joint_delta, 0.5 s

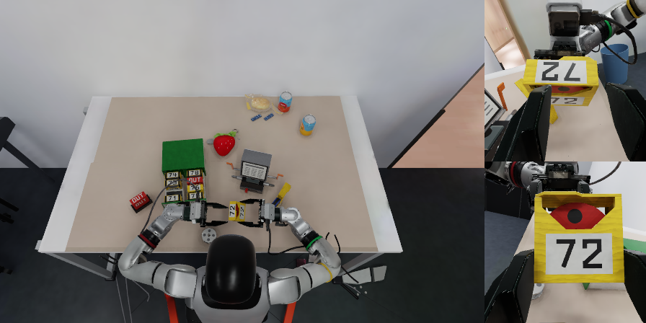R joints -38 -61 42 -9 55 -19 52, 242 -14 177, 0 100 2, 97 -1 26, 62. L joints -26 68 -20 -23 -61 -6 -54, 220 40 203, 3 -100 -1, -97 -2 -23, 42. Camera -108 -15 1107, 51 1 -86, 5 -100 2

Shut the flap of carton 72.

R519449502407483547413496 L409586519494446601473538
